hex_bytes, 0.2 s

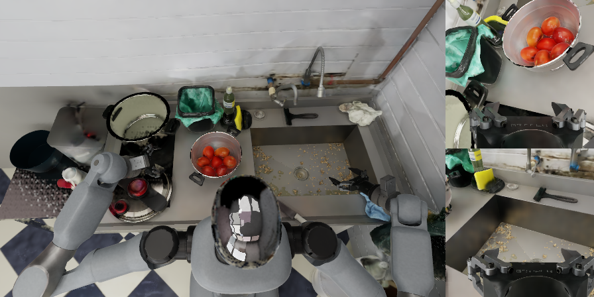R 479 983 434, -36 60 72, 90 4 42, 102. L -262 927 476, 33 78 53, 24 47 -85, 88. Camera 1150, -1 87 49, 100 1 0

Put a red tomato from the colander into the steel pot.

8008008008008008000009537787F77A57529A62D2
